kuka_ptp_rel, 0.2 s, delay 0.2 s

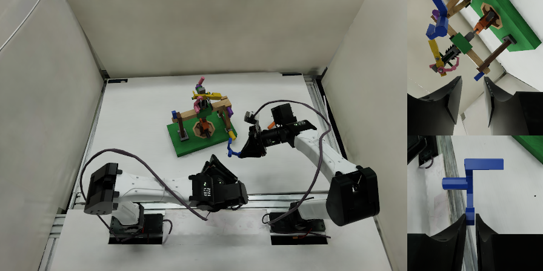R joints 15 76 54 -40 -61 -30, 212 -102 183, -1 90 -43, 88 -20 -44, 11. L joints -88 88 68 -48 -53 55, 164 10 217, 81 -19 -56, -37 58 -73, 30. Camera -191 23 964, 53 2 -85, -1 -100 -3

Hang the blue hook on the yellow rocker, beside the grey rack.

R: PTP_REL {A1 0.03, A2 -0.03, A3 0.08, A4 -0.08, A5 0.04, A6 0.06}
R: GRIP(0.0)
L: PTP_REL {A1 -0.42, A2 2.43, A3 1.10, A4 2.53, A5 -0.70, A6 3.52}
L: GRIP(29.7)
